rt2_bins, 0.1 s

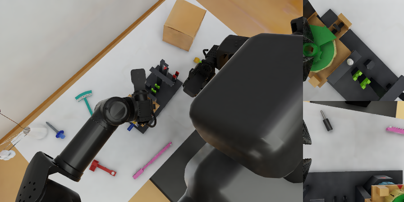R 180 -155 159, -5 26 -97, 99 14 -1, 24. L 271 42 180, 14 -9 -99, -62 -79 -1, 22. Camera 140 119 1049, 14 -14 -98, -70 -71 0

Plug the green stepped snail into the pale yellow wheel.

0 128 128 128 128 128 128 188 128 128 128 128 128 128 234
